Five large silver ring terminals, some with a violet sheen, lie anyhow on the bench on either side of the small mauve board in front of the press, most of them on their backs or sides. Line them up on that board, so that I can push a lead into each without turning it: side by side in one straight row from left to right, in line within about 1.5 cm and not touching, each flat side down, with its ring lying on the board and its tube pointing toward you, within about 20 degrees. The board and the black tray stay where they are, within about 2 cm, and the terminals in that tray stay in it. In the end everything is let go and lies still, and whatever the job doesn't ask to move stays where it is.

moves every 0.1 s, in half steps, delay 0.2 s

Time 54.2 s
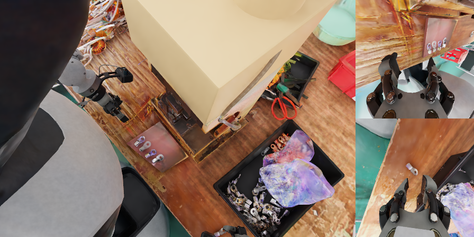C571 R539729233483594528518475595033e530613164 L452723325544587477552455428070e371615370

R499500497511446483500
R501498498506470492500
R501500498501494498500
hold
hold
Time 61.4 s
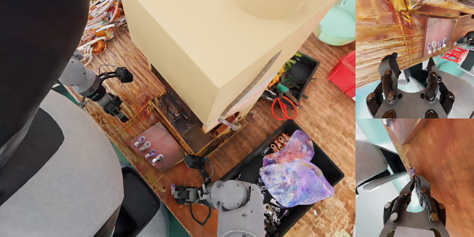C571 R497736263428569505569572503002e527654192 L452723325544587477552455428070e371615370

R501504503e517486507
R507502497500500500514
R506500499500500500506
R507502500
R511502502
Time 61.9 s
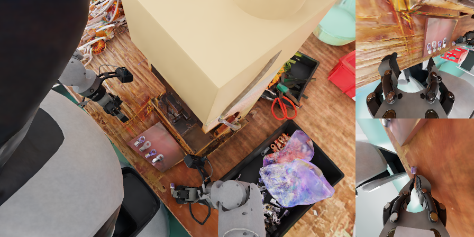C571 R497737264427568505569573503008e529653194 L452723325544587477552455428070e371615370

R514500504e515490510
R516498506e517488511
R522500503
R522500503
R517494504
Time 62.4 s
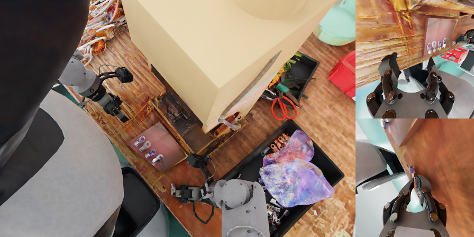C571 R500737264427569505569573503006e531652195 L452723325544587477552455428070e371615370

R516486506
R513478506e517480499
R514472504e521474497
R507474493501498491500
R499476483503498485500
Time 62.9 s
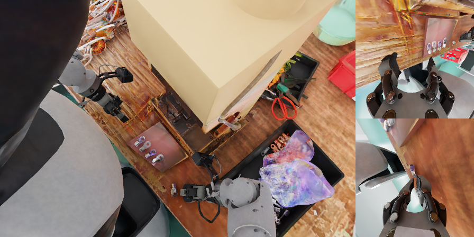C571 R503734265427568505568573503006e533649195 L452723325544587477552455428070e371615370

R492480480503496478500
R491486482503494471500
R486488486504492469512
R481490485503492466512
R479492488502492465517
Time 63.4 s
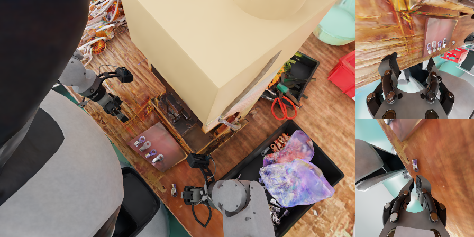C571 R504730262443582505582557506008e535643188 L452723325544587477552455428070e371615370

R477494492500490467511
R478496500500490467513
R477496506499488468508
R473498518499488468500
R477500528500488471500
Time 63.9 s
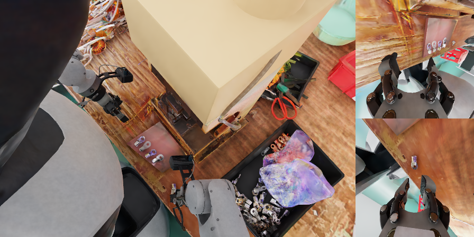C571 R501729261474596502596526513031e534642186 L452723325544587477552455428070e371615370

R480500523501492484500
R488502521501496491500
R496504517498496492500e512504537
R495504518497496493500e517500540
R501504517499496494500
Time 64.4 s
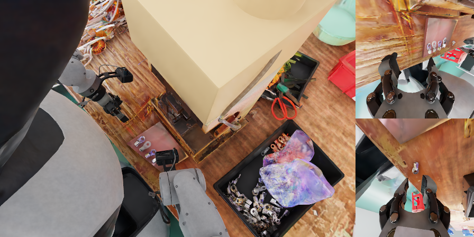C571 R498729265493600499598507518033e533648194 L452723325544587477552455428070e371615370

R500504514500498493500
R499504512499498494500
R497504512499498494500e512496532
R499502512e515490532
R502500508
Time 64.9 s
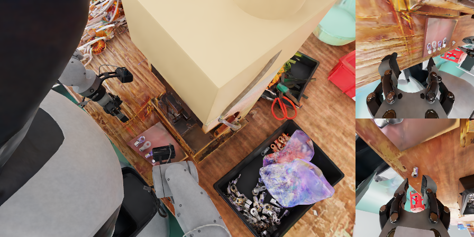C571 R498730268498600498598503520033e535649200 L452723325544587477552455428070e371615370

R502500504
hold
hold
R499510502500508500500
R499520504500518500500
R497526501500518500495
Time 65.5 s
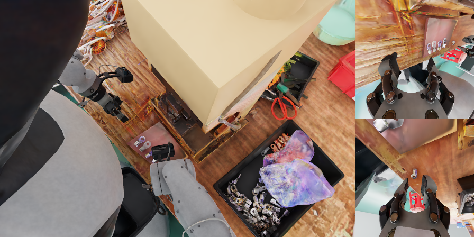C571 R498730269500600498598501519033e537648204 L452723325544587477552455428070e371615370

R497526501500514500495
R497522501500508500492e503498514
R497518501500504500494e508494517
R502512501
R502508501
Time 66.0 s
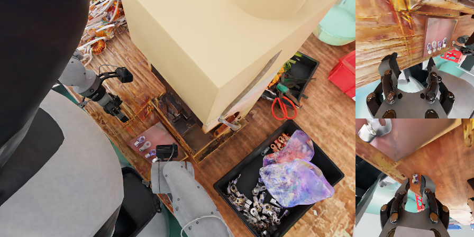C571 R497736270499600498600501507026e535650205 L452723325544587477552455428070e371615370

R500504500
R500504500
R498502499499498502488
R498500499499498502488e509490511
R500500500500500500481e511488512
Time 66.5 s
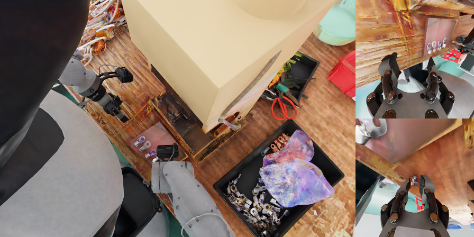C571 R498738270500600498600500507022e536649206 L452723325544587477552455428070e371615370

R503500502501500498486
R498500499500500500488
R498500499500500500489
R498494499500500500489
R498490499
R500480500e515482510
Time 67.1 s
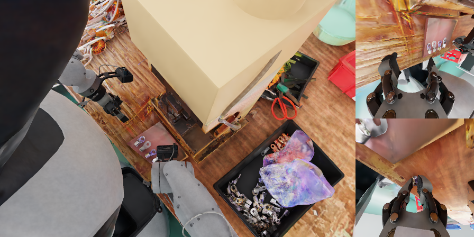C571 R498738270500600498600500507012e537648207 L452723325544587477552455428070e371615370

R503470499e518476509
R508464503
R506464499
R503478499
R503492502
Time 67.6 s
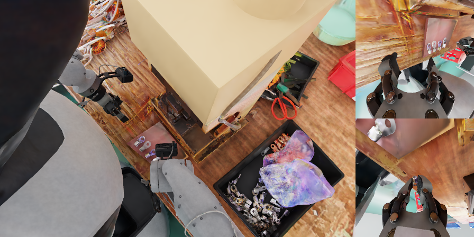C571 R497731270500600498600501508012e540645209 L452723325544587477552455428070e371615370

hold
hold
hold
hold
hold
hold
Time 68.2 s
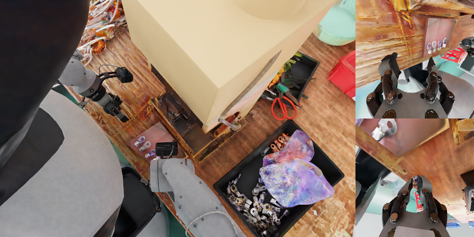C571 R497729270500600498600500507012e541644209 L452723325544587477552455428070e371615370

hold
R499494502502490501507
R497488505502478504500
R497486508503470502500
R496488509506466502500
R494490508506464502500
R496490509506462502500e516476513
R496490509508462503500e516474513
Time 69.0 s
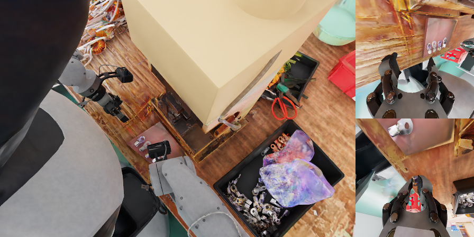C571 R496727271497600501595502531012e542641209 L452723325544587477552455428070e371615370

R498490511506462502500
R498494511506462502500
R497494512509462501500
R495494511507462500500
R494494508507464500500
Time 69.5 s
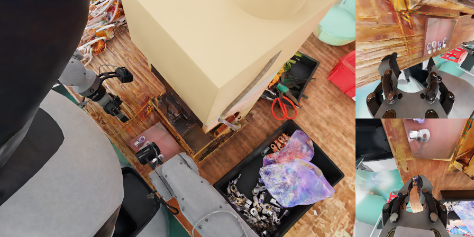C571 R494725274494600506578501563012e545636211 L452723325544587477552455428070e371615370

R495494511510462499500
R494496508510462499500
R494498508508464498500
R494496508508464498500
R493496510510462499500e501498496
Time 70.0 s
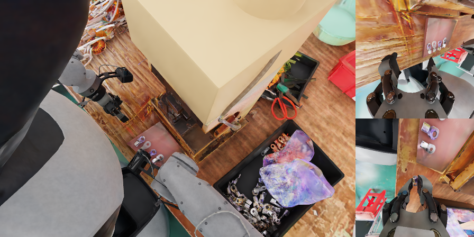C571 R493724276491599511555496584012e547633212 L452723325544587477552455428070e371615370

R496498509510462499500e499500494
R494498508508464498500
R494500508509464497500
R495500511511464498500
R494500508511464498500
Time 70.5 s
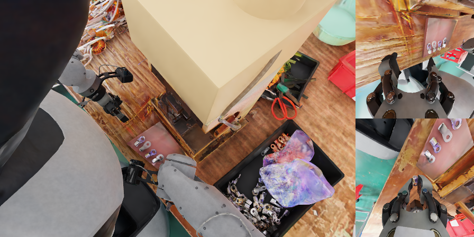C571 R491723279487598516519487597012e547632212 L452723325544587477552455428070e371615370

R496502509511464495500
R496504507511464495500
R496504509512464496500
R496504509511464495500
R496506509511464495500
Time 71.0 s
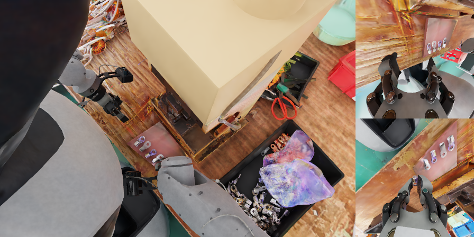C571 R489723281484596521489477597012e548629214 L452723325544587477552455428070e371615370

R496508509512464496500
R497512508512464493500
R496514509513464492500
R494516508512468493500
R497520505511472495500
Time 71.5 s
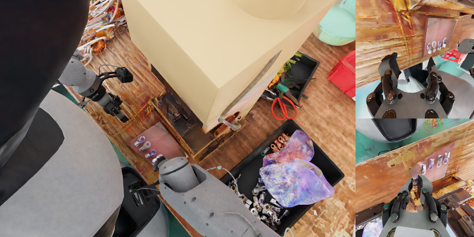C571 R487725283479594526454467582012e549626218 L452723325544587477552455428070e371615370

R499526504508480496500
R501532503505486496500
R499526502501492498500
R497522498
R497514501
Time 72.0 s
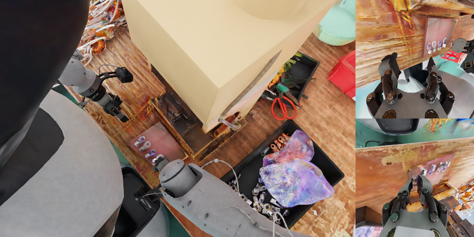C571 R487730285477593530438463569012e549625223 L452723325544587477552455428070e371615370

R498512499
R498506499500500500514
R498504499500500500505
hold
hold
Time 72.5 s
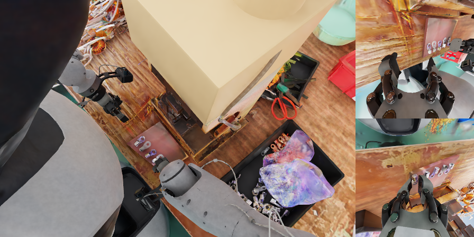C571 R487733285477593529438463569018e549626225 L452723325544587477552455428070e371615370

hold
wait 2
R498498499500500500504
R500496500
R501494498
R504492498
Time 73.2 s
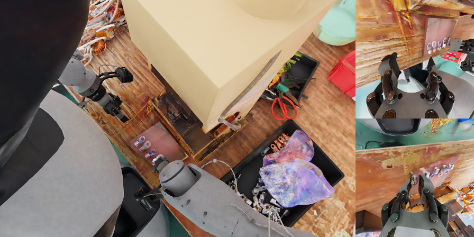C571 R486733285477593529438463569019e549626225 L452723325544587477552455428070e371615370

R505484496
R507478493
R510470492
R510466492
R514460490502500501514
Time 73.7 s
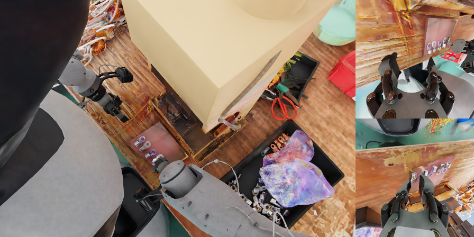C571 R487729284477593529438463569021e550624222 L452723325544587477552455428070e371615370

R519456486502500501514
R539468473503502502520
R553480463507500504513
R548490467503502502507
R541498474503504502513
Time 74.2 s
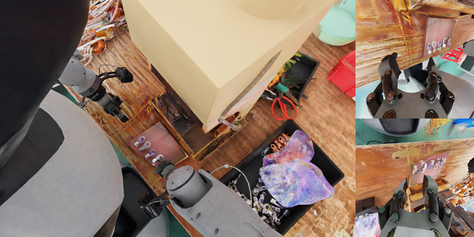C571 R492721279474592531438460567042e552617214 L452723325544587477552455428070e371615370

R534502477505502503513e494492451
R535508476502502501508e494496455
R529506481
R522504488502502501500
R518500491502502501512
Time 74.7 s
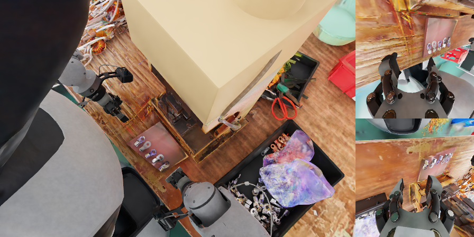C571 R500721272472590534439456566057e551612202 L452723325544587477552455428070e371615370

R516500491502502501512
R514500493502502501507
R514500493
R514500493
R513500494502500501500
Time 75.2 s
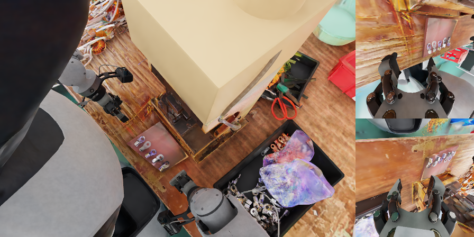C571 R503722270471589535440455566069e550611198 L452723325544587477552455428070e371615370

R513500494
R509500497
R506498499
hold
hold
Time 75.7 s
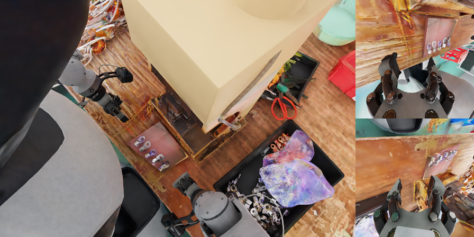C571 R506722268470589536440454566069e550611196 L452723325544587477552455428070e371615370

hold
hold
hold
hold
hold
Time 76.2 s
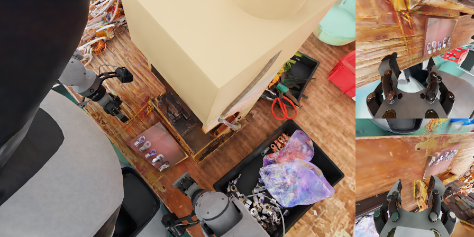C571 R506722268471589536440454566069e550610196 L452723325544587477552455428070e371615370

hold
hold
hold
hold
hold
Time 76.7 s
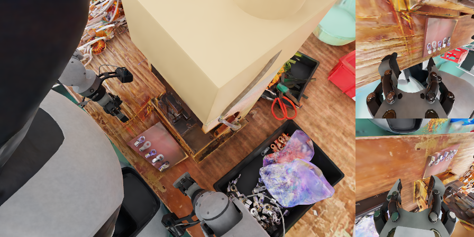C571 R506722268471589536440454566069e550610196 L452723325544587477552455428070e371615370

hold
hold
hold
hold
hold
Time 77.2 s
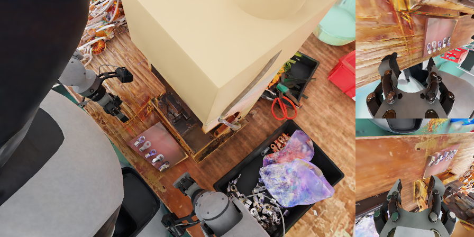C571 R506722268471589536440454566069e550610196 L452723325544587477552455428070e371615370

done
